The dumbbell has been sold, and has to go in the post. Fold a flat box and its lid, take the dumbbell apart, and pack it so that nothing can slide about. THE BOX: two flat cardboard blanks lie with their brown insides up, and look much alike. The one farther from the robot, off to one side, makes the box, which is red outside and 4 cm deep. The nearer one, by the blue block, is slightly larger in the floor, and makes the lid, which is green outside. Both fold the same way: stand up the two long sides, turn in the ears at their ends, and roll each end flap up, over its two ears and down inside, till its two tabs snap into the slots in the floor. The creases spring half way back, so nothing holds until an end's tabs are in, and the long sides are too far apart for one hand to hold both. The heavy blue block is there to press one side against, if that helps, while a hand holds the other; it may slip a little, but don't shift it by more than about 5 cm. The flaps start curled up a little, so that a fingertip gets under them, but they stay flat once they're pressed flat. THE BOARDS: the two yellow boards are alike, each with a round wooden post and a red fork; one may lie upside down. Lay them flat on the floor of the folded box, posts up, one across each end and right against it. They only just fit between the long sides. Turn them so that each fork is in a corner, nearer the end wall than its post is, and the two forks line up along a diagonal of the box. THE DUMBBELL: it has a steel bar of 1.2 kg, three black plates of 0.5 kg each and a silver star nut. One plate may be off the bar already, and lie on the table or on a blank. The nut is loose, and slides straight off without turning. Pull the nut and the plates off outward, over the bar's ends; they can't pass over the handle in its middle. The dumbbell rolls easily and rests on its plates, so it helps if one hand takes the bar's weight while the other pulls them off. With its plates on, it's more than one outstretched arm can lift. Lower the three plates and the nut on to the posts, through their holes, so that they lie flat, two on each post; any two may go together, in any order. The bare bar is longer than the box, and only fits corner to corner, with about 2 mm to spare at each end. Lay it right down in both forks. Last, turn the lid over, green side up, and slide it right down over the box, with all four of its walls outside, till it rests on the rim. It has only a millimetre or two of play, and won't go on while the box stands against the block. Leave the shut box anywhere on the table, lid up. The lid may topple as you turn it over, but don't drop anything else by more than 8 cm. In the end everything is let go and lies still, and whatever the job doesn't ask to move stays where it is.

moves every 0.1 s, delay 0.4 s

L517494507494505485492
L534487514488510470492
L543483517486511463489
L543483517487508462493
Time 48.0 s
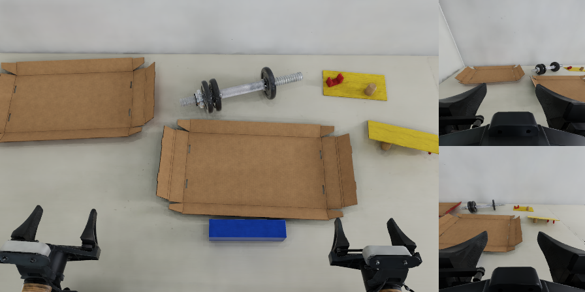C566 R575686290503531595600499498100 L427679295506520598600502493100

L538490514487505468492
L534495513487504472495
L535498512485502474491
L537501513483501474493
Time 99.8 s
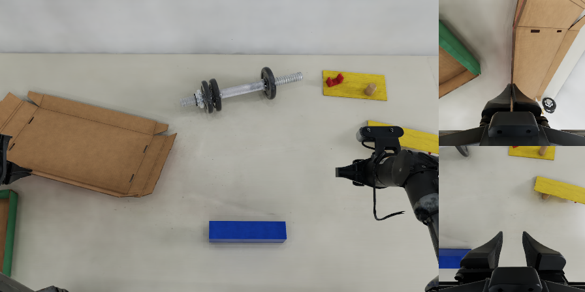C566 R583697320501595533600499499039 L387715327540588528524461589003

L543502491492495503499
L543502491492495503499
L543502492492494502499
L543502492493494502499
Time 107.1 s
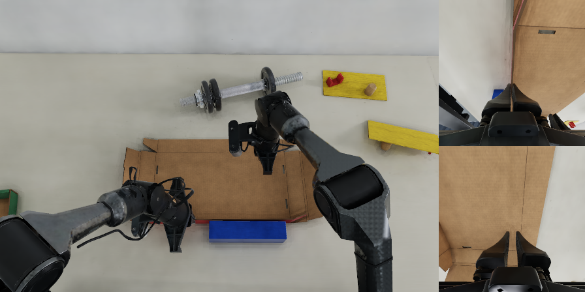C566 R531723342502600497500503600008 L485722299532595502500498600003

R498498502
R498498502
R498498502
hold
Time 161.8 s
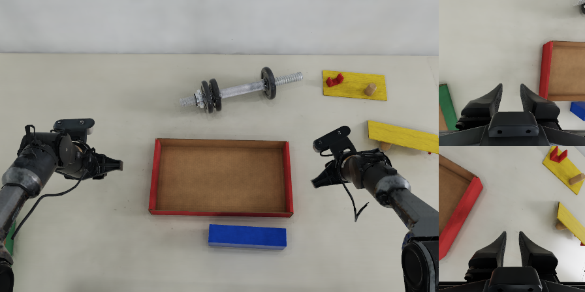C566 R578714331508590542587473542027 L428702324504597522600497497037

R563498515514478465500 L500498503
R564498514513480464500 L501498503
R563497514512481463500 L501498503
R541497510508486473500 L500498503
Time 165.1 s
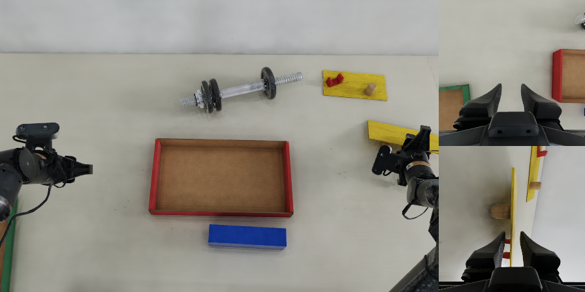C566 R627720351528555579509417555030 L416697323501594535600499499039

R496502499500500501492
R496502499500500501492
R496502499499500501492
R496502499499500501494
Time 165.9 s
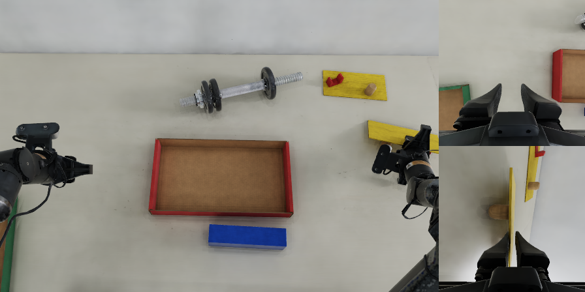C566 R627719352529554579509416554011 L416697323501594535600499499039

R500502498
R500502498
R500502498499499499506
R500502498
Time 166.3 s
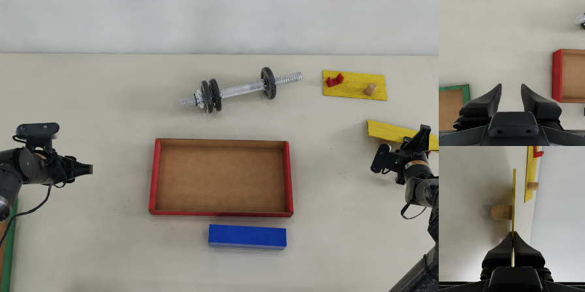C566 R627720352529554579511416553003 L416697323501594535600499499039

R500502499
R499502499
R499502499
R499502499
R499502499
R499502499
R499502499
R500502499
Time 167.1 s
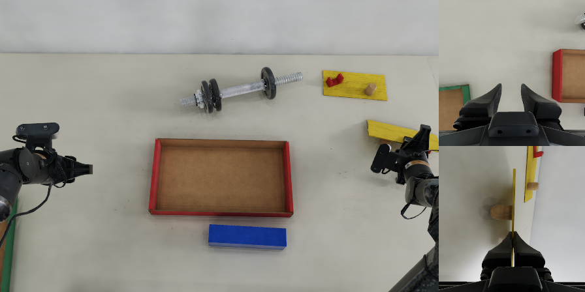C566 R627719352529553580510416553003 L416697323501594535600499499039

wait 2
R499502499
hold
R499487498
R499474497
R492466482
R487461470
R485454464508508507500
R487450464512513512500
R492451480519522523500
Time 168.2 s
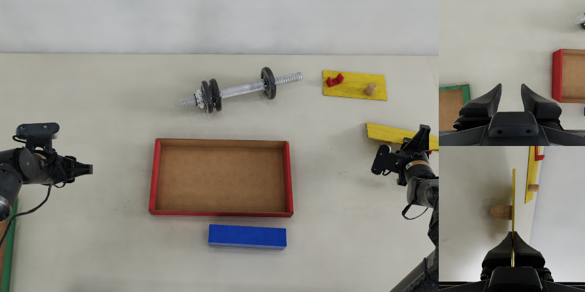C566 R625718349527556578508418557003 L416697323501594535600499499039

R497454494524529531500
R495459506527532538500
R489463511528532541500
R484467512527531543500
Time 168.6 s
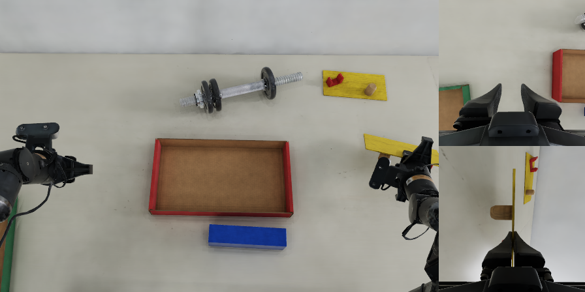C566 R618708336528558577516419556003 L416697323501594535600499499039

R481470512527530544500
R480473512526529545500
R479476512525529545500
R479480512524529546500
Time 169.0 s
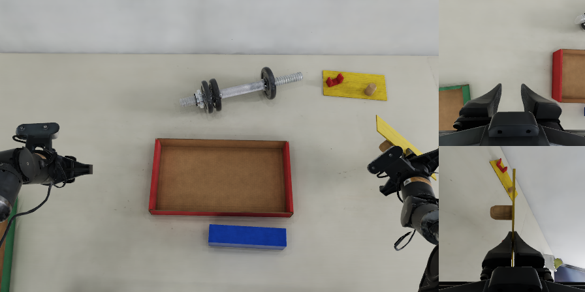C566 R614700335533553578559424527003 L416697323501594535600499499039

R479483512523529546500
R479486512522529546500
R479487513521530546500
R480490515520531546500
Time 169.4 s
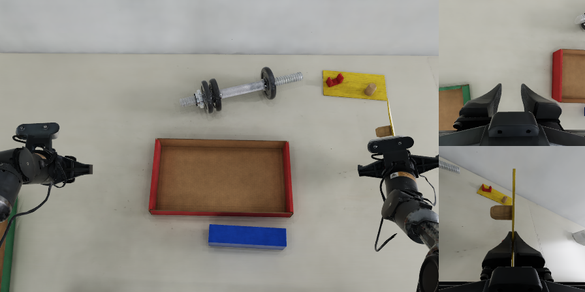C566 R605698337534553578590457490003 L416697323501594535600499499039

R481493515519532546500
R483499515517534545500
R484502514516535545500
R488505513515536543500
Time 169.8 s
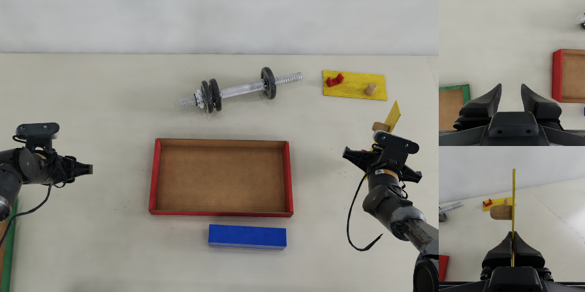C566 R597699338533556576591504458003 L416697323501594535600499499039

R491507512514537542500
R495509511513539541500
R498512511512540540500
R500515510512542538500
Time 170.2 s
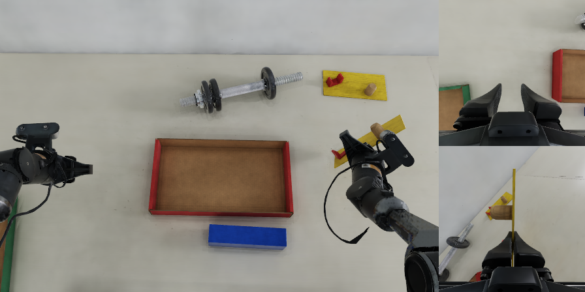C566 R590703339532562572558547434003 L416697323501594535600499499039

R501517509512542536500
R502516509510532525500
R502513509508520515500
R502504510507511507500
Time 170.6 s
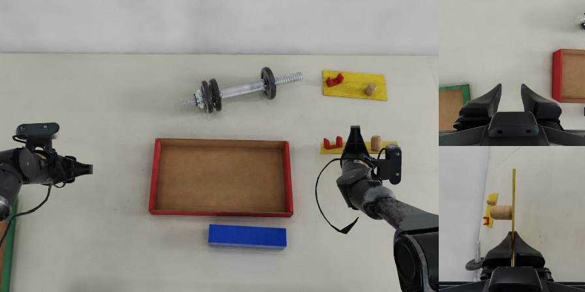C566 R587711340533569564504567426003 L416697323501594535600499499039

R502498510506506502500
R501497508504504501500
R501497507503504502500
R502497507503504502500
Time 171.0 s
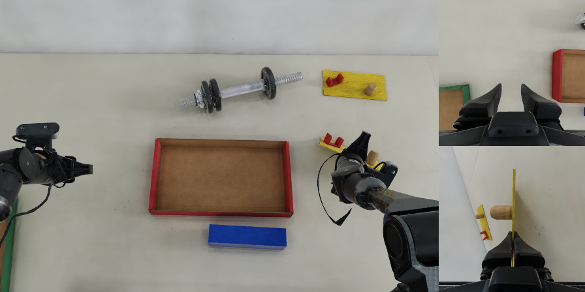C566 R587718340534574558465567435003 L416697323501594535600499499039

R502497507503503501500
R501498506503503501500
R501498504502503501500
R501498502
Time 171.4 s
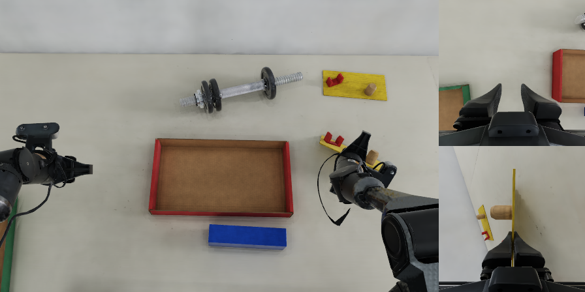C566 R587718340535573559465568436003 L416697323501594535600499499039

R501498501
R501498501
R501498500
R501498500
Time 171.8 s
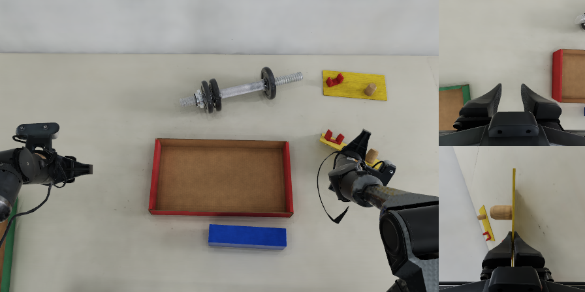C566 R587718342536572559463569438003 L416697323501594535600499499039

hold
hold
hold
R501499500501500500517
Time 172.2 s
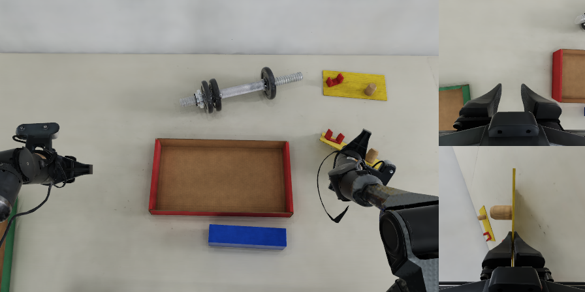C566 R587718342536572559462569438003 L416697323501594535600499499039

R500499500501500500517
R500499500500499500511
hold
hold
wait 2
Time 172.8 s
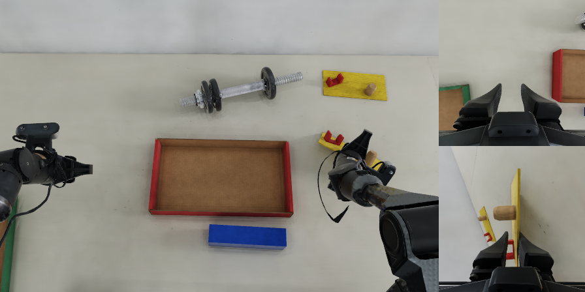C566 R587718342536572559460569440019 L416697323501594535600499499039

R497506495
R494514491
R494520489
R494523489
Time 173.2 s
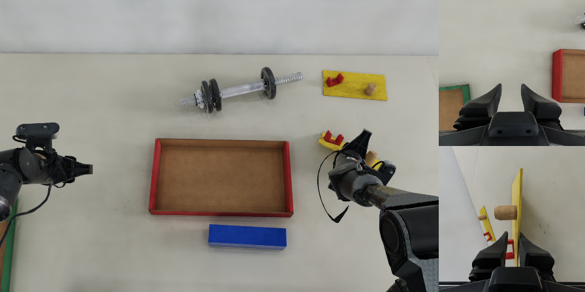C566 R587718342536572559462569439020 L416697323501594535600499499039

R493518486
R492512484
R491505481501502500506
R490500479501502500506
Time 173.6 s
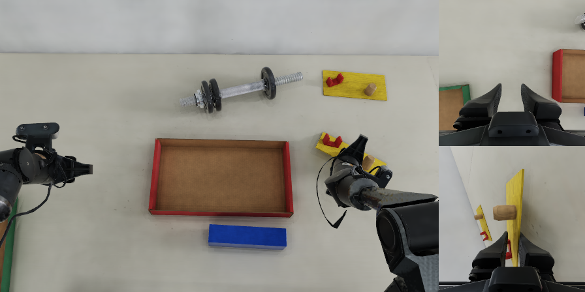C566 R585722339535573559463569438020 L416697323501594535600499499039

R493482484
R497464490501503500500
R500452495
R500451496
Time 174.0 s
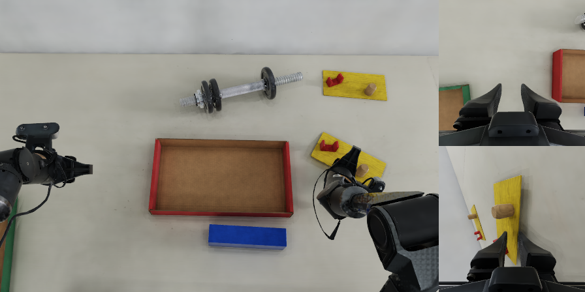C566 R582726333535573559463568437024 L416697323501594535600499499039

R497467499
R496484500
R496496501
R496499502
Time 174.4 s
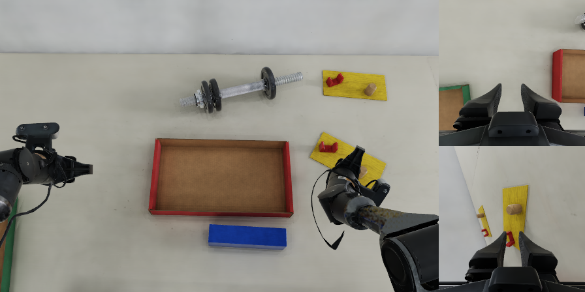C566 R581714330537571560463570439025 L416697323501594535600499499039

R496498503
R496498503
R498499502
R499499501
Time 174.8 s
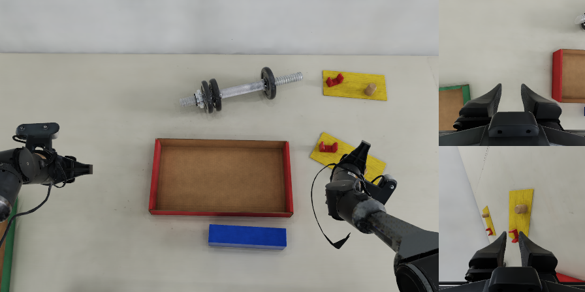C566 R581709330537572559463569438025 L416697323501594535600499499039

hold
hold
hold
hold
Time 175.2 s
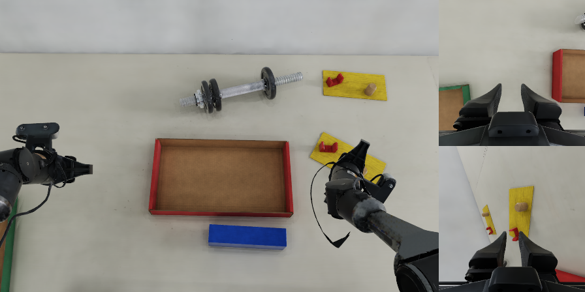C566 R580708330536572559462569438025 L416697323501594535600499499039

R504501500496485494500
R507501501491469487500
R510503500487457481507
R511505499485453478507
R511506498485452477507
R510506497486451477500
R510504498489450477505
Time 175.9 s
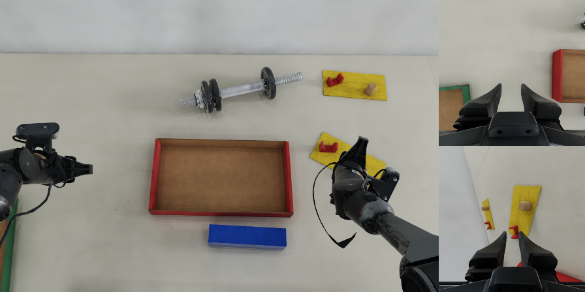C566 R581707332529573562479568430027 L416697323501594535600499499039

R510502500492450478500
R510502500493450478505
R509503499492450478500
R509506498492450479505
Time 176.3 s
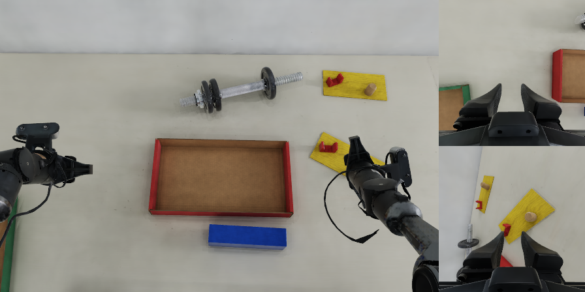C566 R585709331512578561533555423035 L416697323501594535600499499039

R510508497492450480500
R509509496493449481505
R509509496494449482500
R509509495494449483505
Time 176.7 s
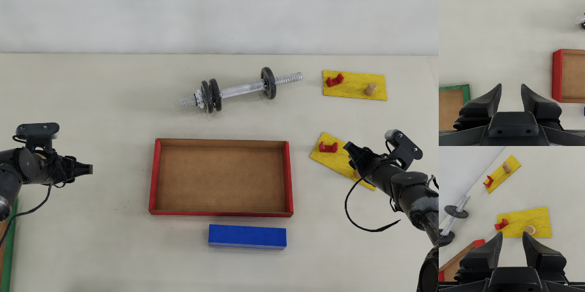C566 R588707333497581559580537453041 L416697323501594535600499499039

R510509495494449484500
R510509494495449486500
R510508494495449487500
R509508493495449488505
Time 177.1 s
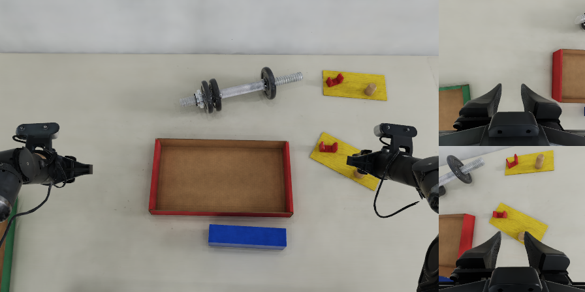C566 R590708333484586549599517504047 L416697323501594535600499499039

R509508493495449488505
R507508493496465492500
R504507493497482497500
R502507494497494500500
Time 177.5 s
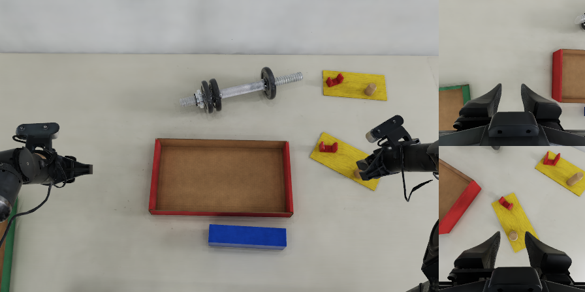C566 R593709333474591533581502558050 L416697323501594535600499499039

R501506496497499501500
R502506497
R502506497
R502505497
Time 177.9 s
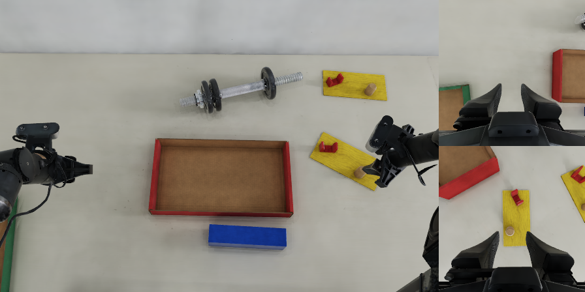C566 R595709333472593522555497584054 L416697323501594535600499499039

R502503498
hold
hold
hold
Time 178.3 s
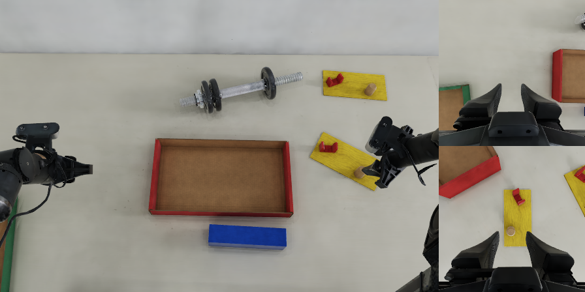C566 R595710332471594520554499584054 L416697323501594535600499499039

hold
R499512499
R498522499
R499523499
R498523501
R498520502
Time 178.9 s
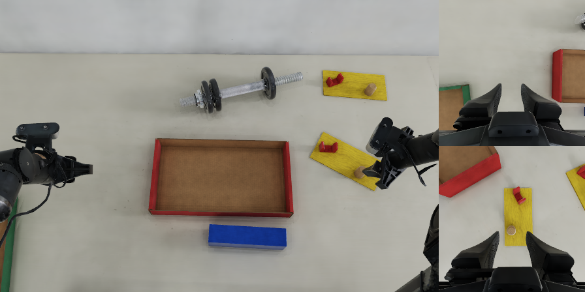C566 R595711332471594519554500584054 L416697323501594535600499499039

R497519502
R497517501
R497512501
R496510501
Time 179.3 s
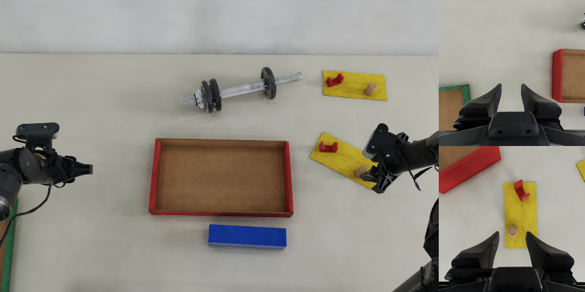C566 R595717331471594518554501584054 L416697323501594535600499499039

R496510502
R496511502
R496511502
R496511501
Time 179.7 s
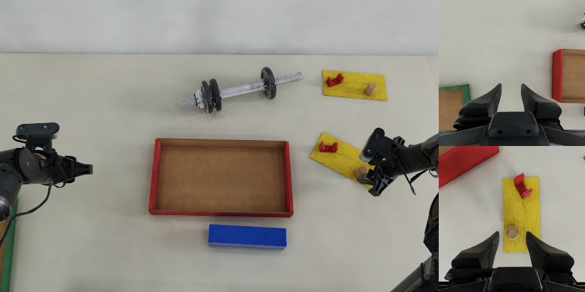C566 R595722331471594518554501584054 L416697323501594535600499499039

R496508501
R496506501
R496503501501500499460
R496503501501500499460
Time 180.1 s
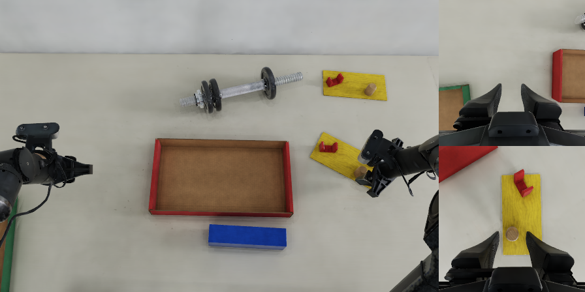C566 R595725331471594518555501584054 L416697323501594535600499499039

R496503500501500500460
R497502500501500500476
R497502500500500500476
R497502499500500500476
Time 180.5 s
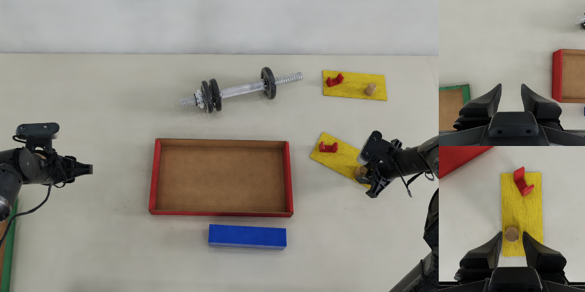C566 R595726331471594519555500584032 L416697323501594535600499499039

R497502499
R497502499
R497502499
R498501499
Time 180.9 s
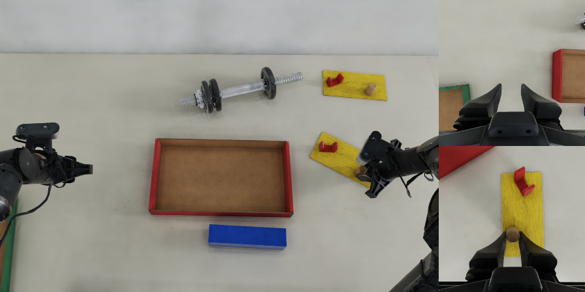C566 R595726331471594519555500584024 L416697323501594535600499499039

R498501499
R498502499
R499501499
hold
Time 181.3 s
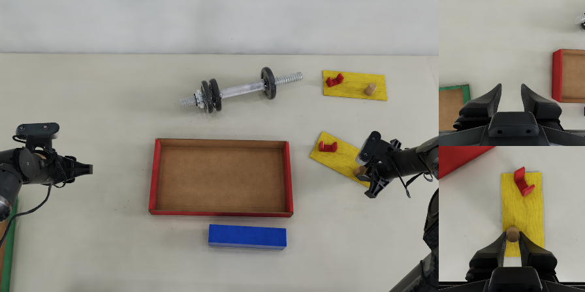C566 R595726331471594520555499584024 L416697323501594535600499499039

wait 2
R500486499
R500472499499502500490
R498452499499514499490
R499434500500525497490
R484437499498531497490
R467448494494531499490
R452464489492527500490
R446474487490523500490
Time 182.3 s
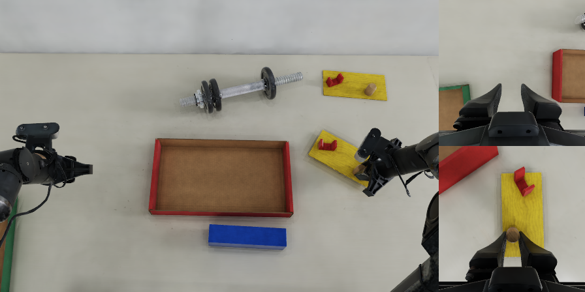C566 R593719330473594519561502579024 L416697323501594535600499499039

R445479487492521499490
R446479488493520498490
R446482489495520497490
R445484490495520496490
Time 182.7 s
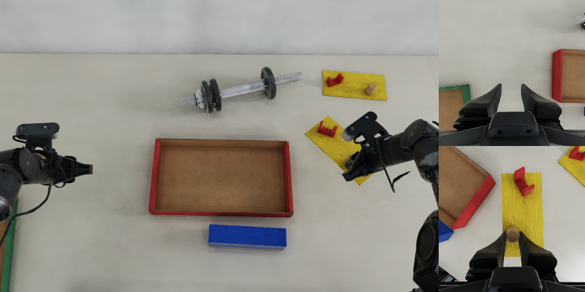C566 R580706329481596519583506556024 L416697323501594535600499499039

R445487493497521496490
R444489496498521495490
R444494496499522495490
R444497496499522494490
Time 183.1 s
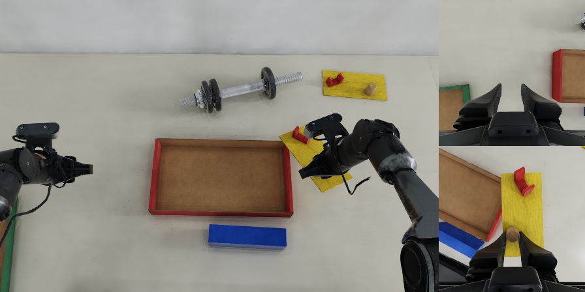C566 R558704324486598510592510538024 L416697323501594535600499499039

R444498496502523495490
R444497497504524495490
R465494502505517497490
R486492506504511498490
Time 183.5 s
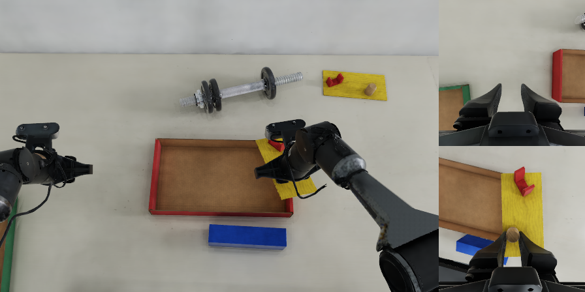C566 R537704320493600507598505517024 L416697323501594535600499499039

R501490510503505499490
R505489511503502499490
R504489510503501500490
R504489510503501500490
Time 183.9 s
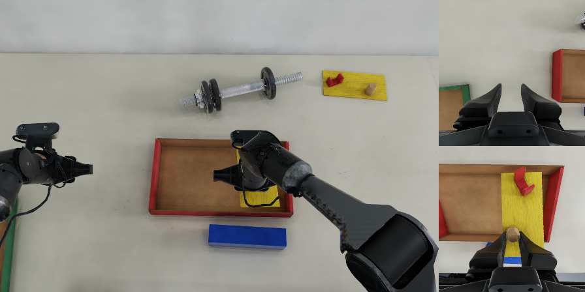C566 R519706316500600507600500497024 L416697323501594535600499499039

R504490509503501500490
R503493507
R502495504
R501496502
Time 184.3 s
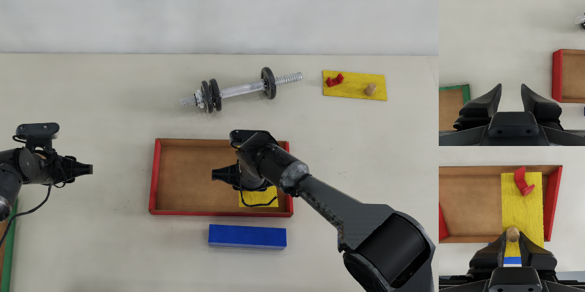C566 R519706316502600508600499495024 L416697323501594535600499499039

R500497500
R500498500
hold
hold
